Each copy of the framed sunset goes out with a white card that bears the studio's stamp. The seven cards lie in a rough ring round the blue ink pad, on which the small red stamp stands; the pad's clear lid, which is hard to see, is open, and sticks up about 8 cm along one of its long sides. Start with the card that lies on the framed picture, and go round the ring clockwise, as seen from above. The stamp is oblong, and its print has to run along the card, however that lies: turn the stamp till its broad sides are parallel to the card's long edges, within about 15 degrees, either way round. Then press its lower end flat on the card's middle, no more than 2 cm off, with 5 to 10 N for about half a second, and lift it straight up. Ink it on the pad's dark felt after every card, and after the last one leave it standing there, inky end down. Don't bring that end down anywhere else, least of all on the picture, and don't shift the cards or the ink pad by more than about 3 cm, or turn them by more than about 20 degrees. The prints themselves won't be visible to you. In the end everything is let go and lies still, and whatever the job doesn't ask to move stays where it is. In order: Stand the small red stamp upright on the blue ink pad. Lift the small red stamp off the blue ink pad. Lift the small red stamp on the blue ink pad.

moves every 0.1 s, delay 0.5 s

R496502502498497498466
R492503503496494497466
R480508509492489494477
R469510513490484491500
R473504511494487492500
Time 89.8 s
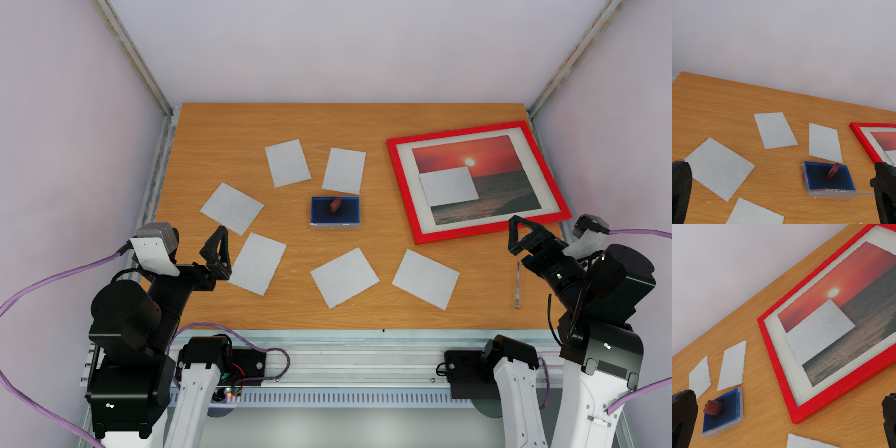C566 R595653319491545589581555481089 L446637312515524596596474491089

R475501512496489491500
R476501514498491490500
R470500516498489490500
R466500520498488490500
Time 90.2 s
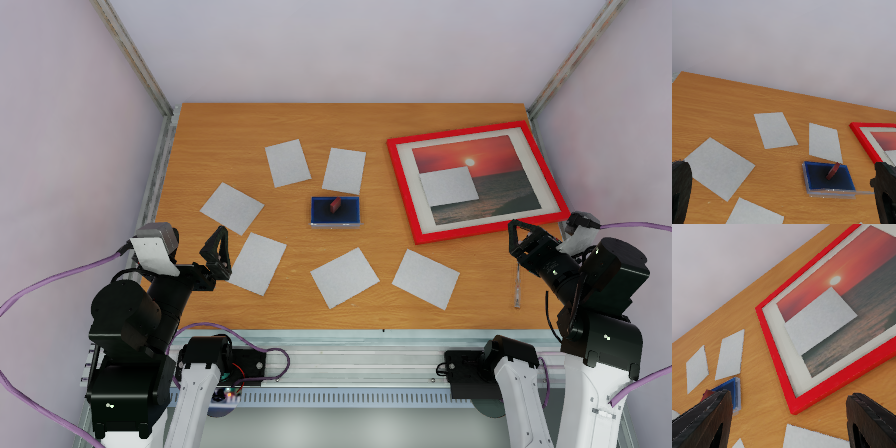C566 R590658321483553583584552484056 L446637312515524596596474491089

R468500523500490490500
R467496525502489491500
R464495526503489492500
R464493526503488492500
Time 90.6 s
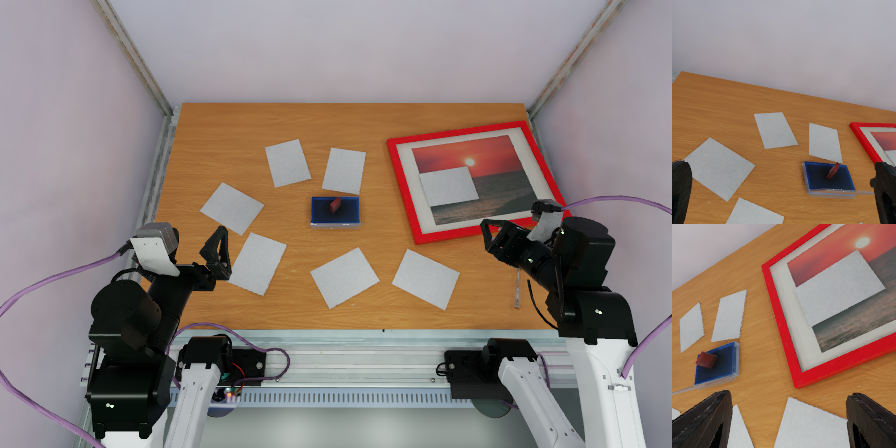C566 R579663324474562574589545493056 L446637312515524596596474491089

R462493527504487492500
R461495527503486492500
R460497527503486492500
R459497526503486493500
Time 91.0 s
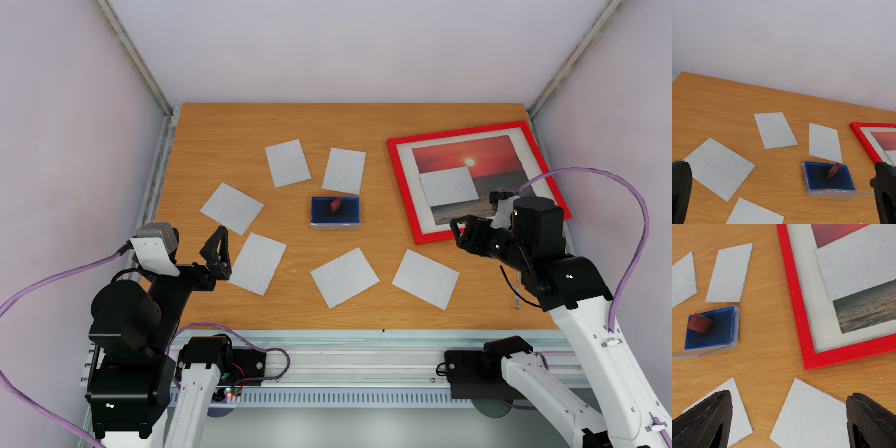C566 R569671329471573562593536500056 L446637312515524596596474491089

R458497526503485493500
R458498525503484493500
R459498525503484493500
R458500524502483493500
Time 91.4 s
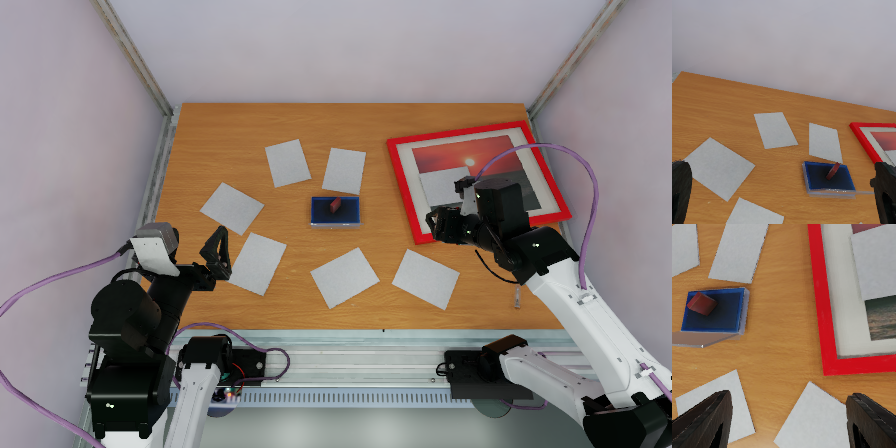C566 R557675335469578554595529512056 L446637312515524596596474491089

R457501523502483492500
R459501520501483492500
R460504516499482492500
R461506514498482491500
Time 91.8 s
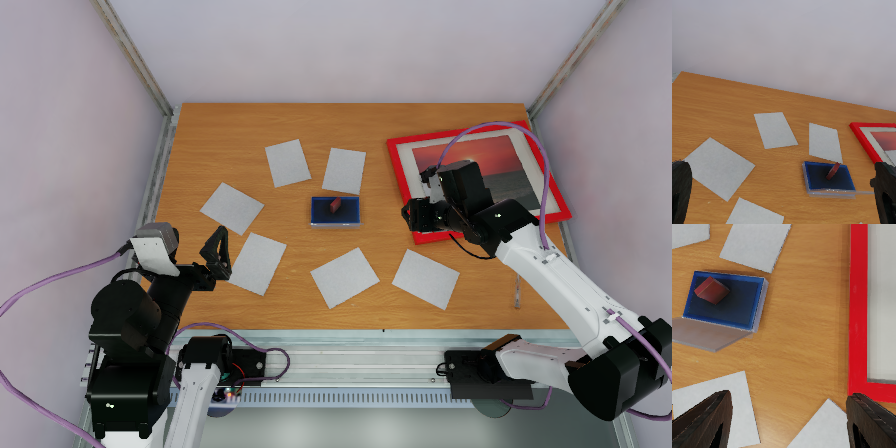C566 R545679341468583546594523525056 L446637312515524596596474491089

R465506512498483491500
R463508511497481491500
R463510509497480490500
R467507508497482491500
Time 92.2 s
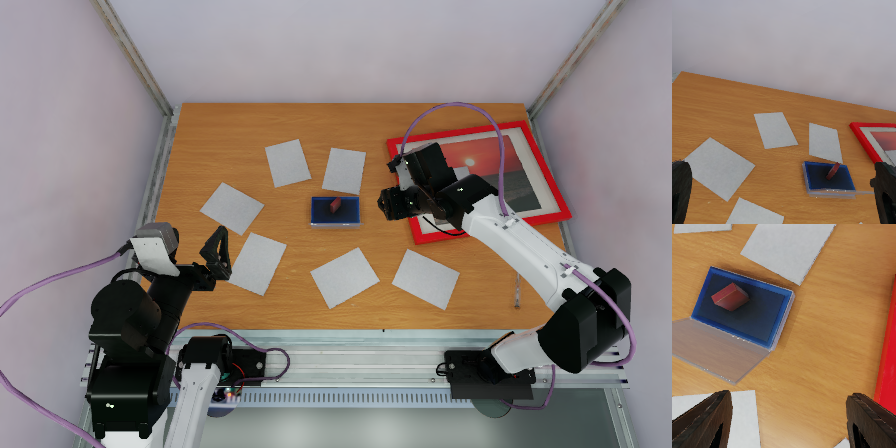C566 R533682349467586539591517539056 L446637312515524596596474491089

R466510506496480490500
R467511504495478489500
R474506501496482491500
R477509498495480490500
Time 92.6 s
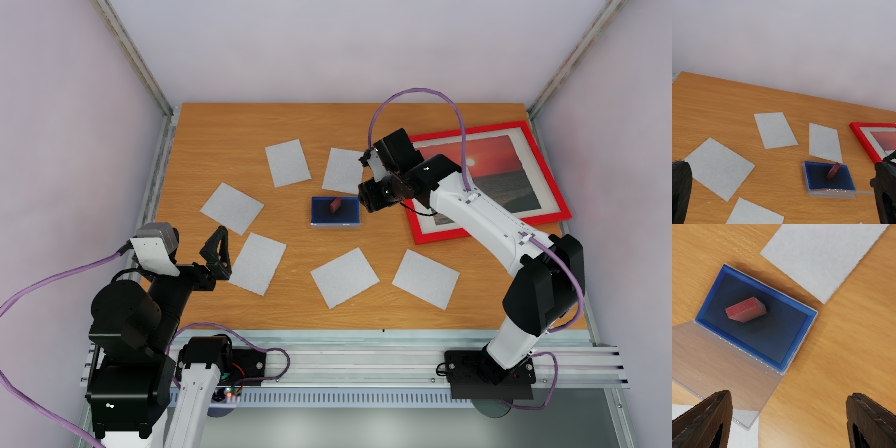C566 R522687356469590532585511552056 L446637312515524596596474491089

R483509493494479488500
R485503495495482491500
R491510490495487492500
R500514483494492492500
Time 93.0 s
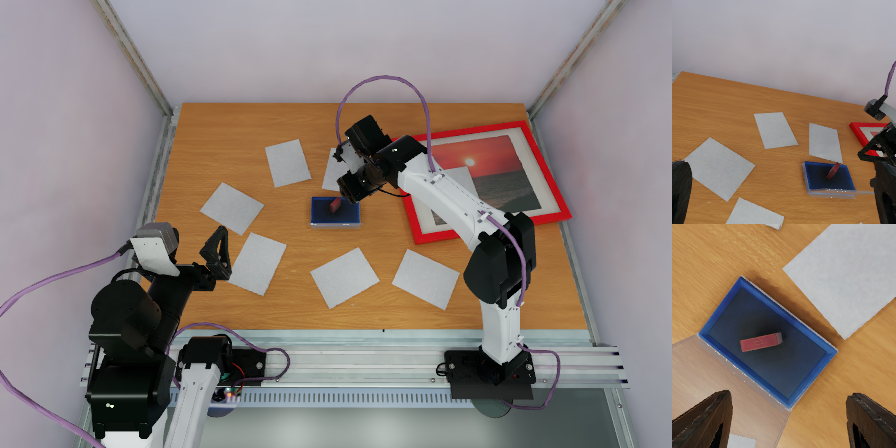C566 R511691363472592526576505565056 L446637312515524596596474491089

R500511486496494494500
R496508491498496496500
R495508494499497497500
R495507495500497497500
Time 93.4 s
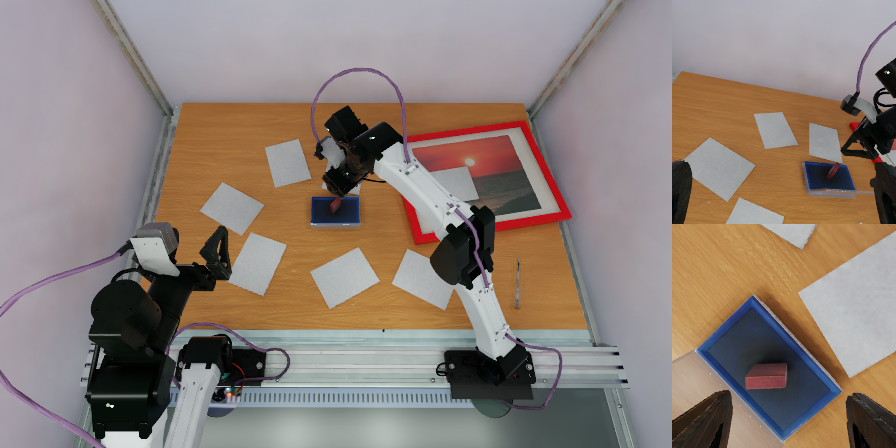C566 R506694366475595519566502575056 L446637312515524596596474491089

R495505496500497498500
R495504497501498498500
R495505498
R495503498
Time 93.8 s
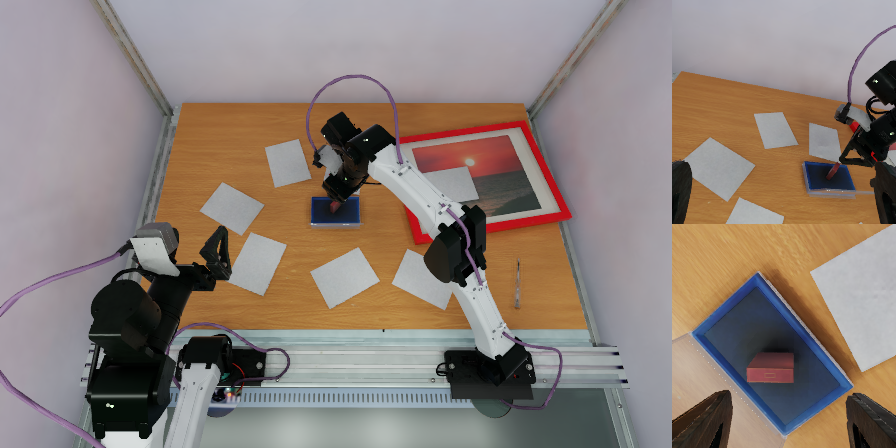C566 R506699364479597515564502577056 L446637312515524596596474491089

R495501498
R495500498
R495500497
R495500497
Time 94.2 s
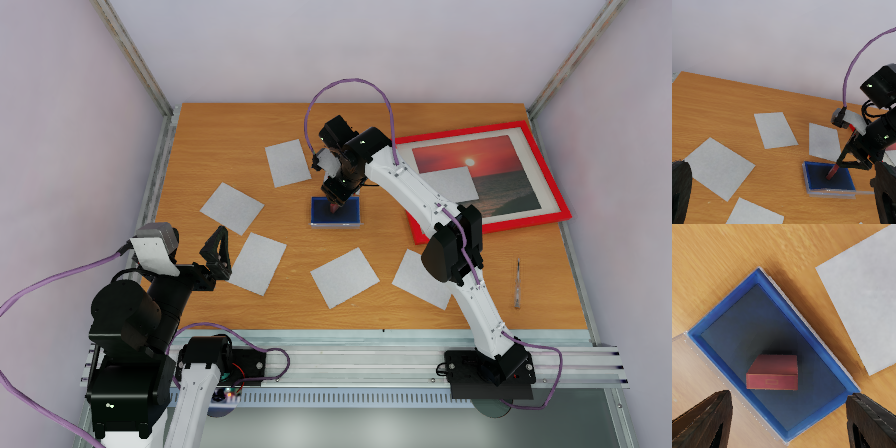C566 R506701363480597514564502577056 L446637312515524596596474491089

R495500497
R495500497
R496500497
R496500497
R496500497
R496500497
R496500497
R496500497
R497500498
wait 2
R501500502
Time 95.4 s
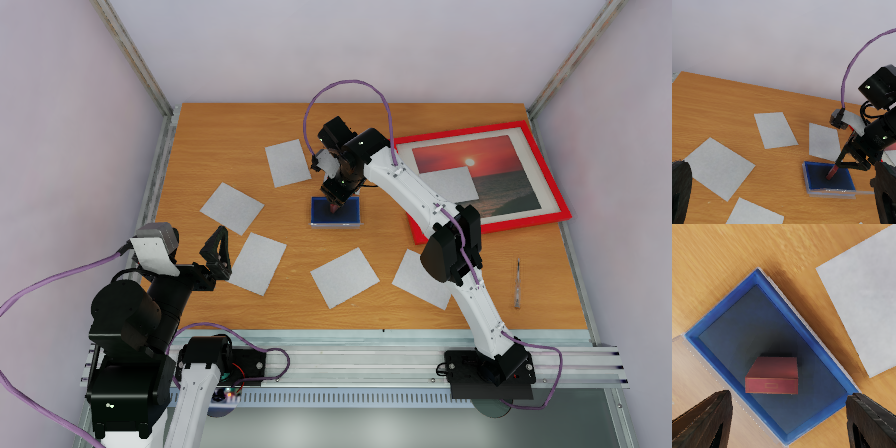C566 R505701363480597514563502577056 L446637312515524596596474491089

hold
hold
hold
R501499501
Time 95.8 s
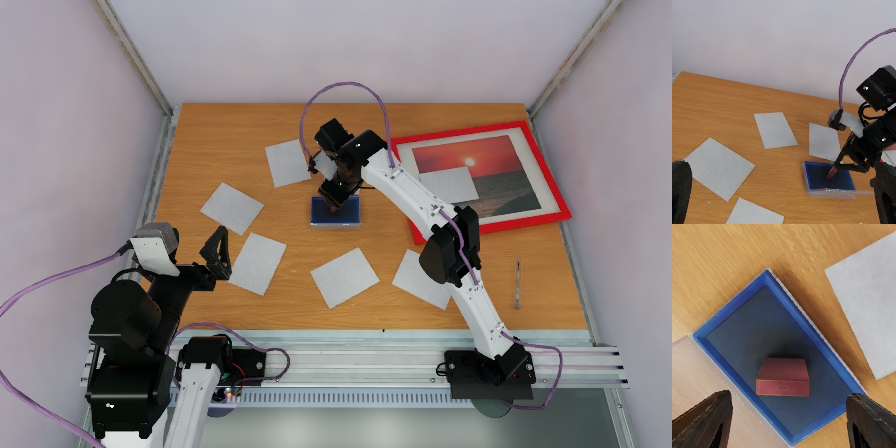C566 R504702362481597514562501578056 L446637312515524596596474491089

R501499502
R501498501
R501498501
R499499500501499501500
R497500499503499503500
R497506499503499503500
R497507498503499503500
R494496502505499505500
R493489505506499506500
R494486504505500505500
R495485503504500504500
R496485502503500504500
R498488500502500503500
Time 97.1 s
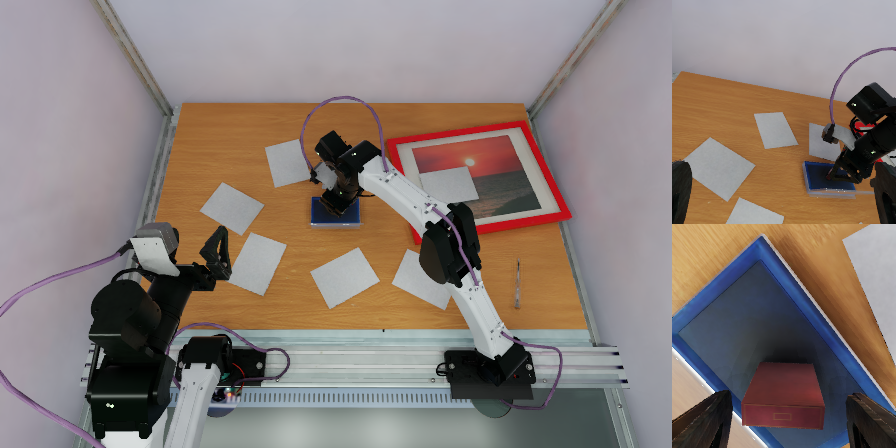C566 R505712361484598511562502579056 L446637312515524596596474491089

R499491499
R500493499501500501500
R499492499
R498490500
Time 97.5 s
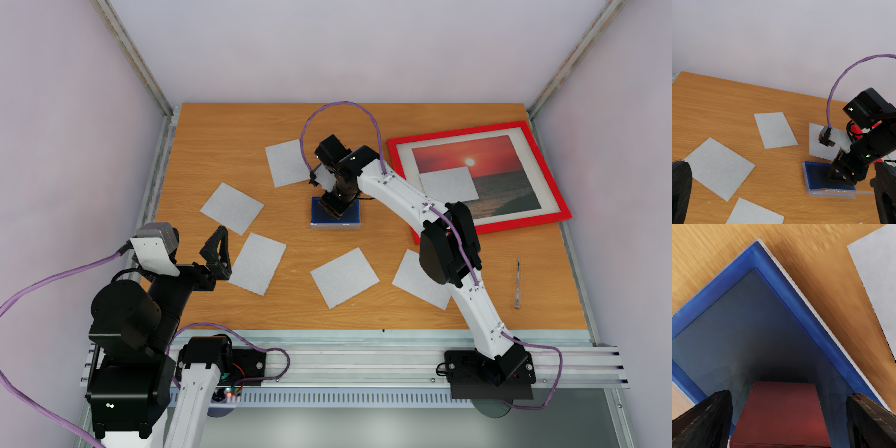C566 R505714362482598513562501579056 L446637312515524596596474491089

R499490500
R499490500
R499490500
R499490500
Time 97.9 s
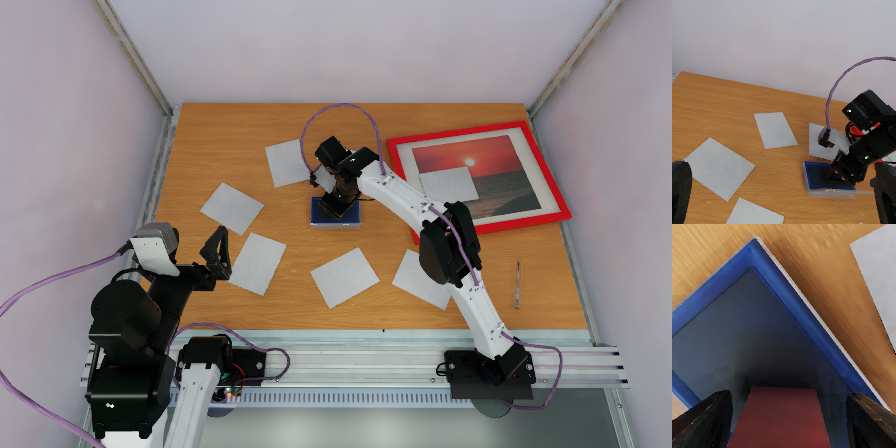C566 R505716362482598512562501579056 L446637312515524596596474491089

R499490499
R499490499
R499490500
R499490499
R499490499
R499490499
R499490499
R499490499
R498478500503500503500
R497466500505500505500
R497463500505500505500
R496461500505500506500
R497472500504500504500
R498484499502500502500
R499493498
R499497498500500501500
R500499499
R500501499499501500500
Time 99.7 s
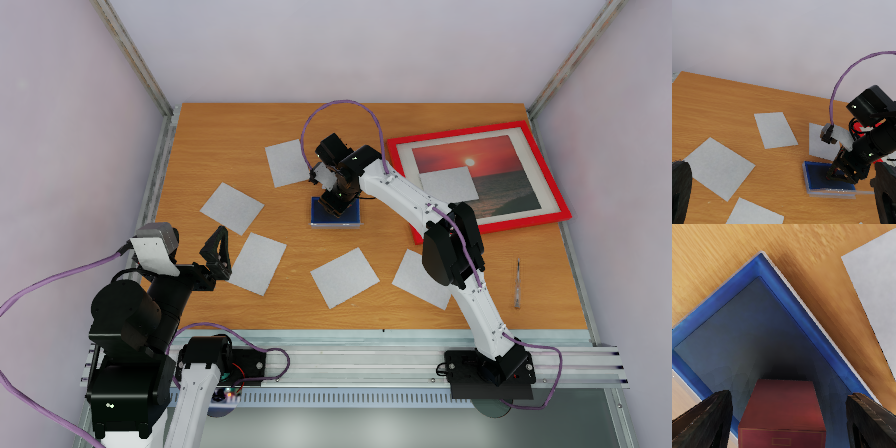C566 R504711362480597515562500579056 L446637312515524596596474491089

R500504499
R501507498498501499500
R501507498
R501506498
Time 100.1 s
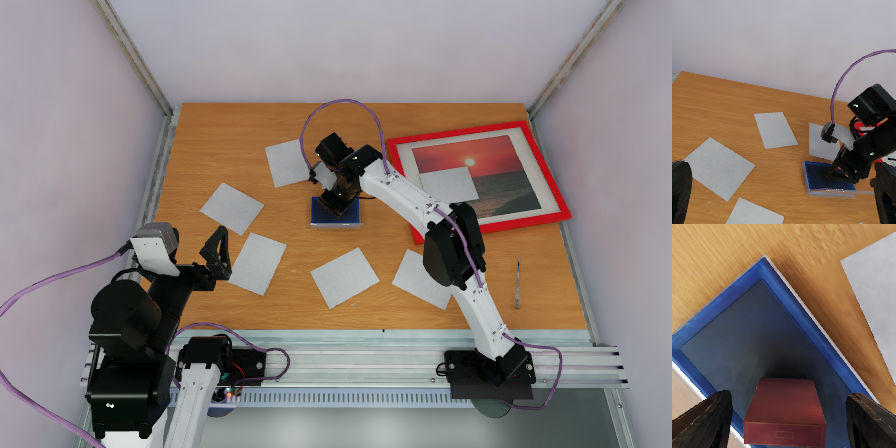C566 R504711362480597515561500579056 L446637312515524596596474491089

R501506498
R501505498
R501505498
R501505498
R501505498
R501504498
R501504498
R501503499
R501503499
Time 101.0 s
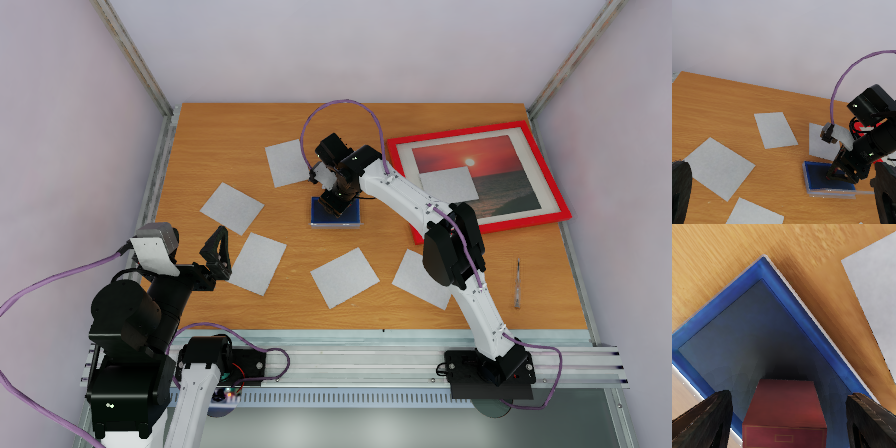C566 R504712362480597515561500579056 L446637312515524596596474491089

R500502499
hold
hold
hold
hold
